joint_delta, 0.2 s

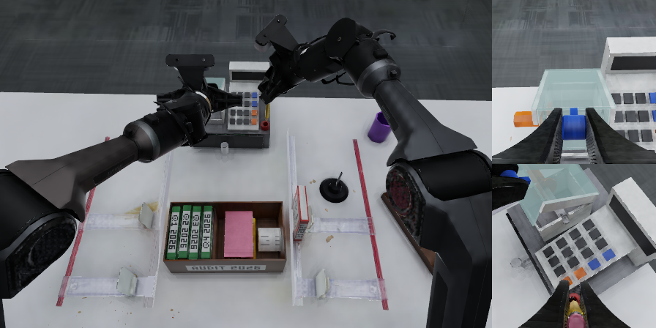R joints 12 128 -115 34 57 -58, 522 -82 190, 32 49 -81, 84 -54 0, 7. L joints -34 120 -92 63 28 -85, 528 46 167, 83 -3 -56, -3 -100 1, 16. Camera 13 -38 692, 54 0 -84, 0 -100 0

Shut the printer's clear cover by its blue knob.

R500500500500500500493 L493492551551490434496
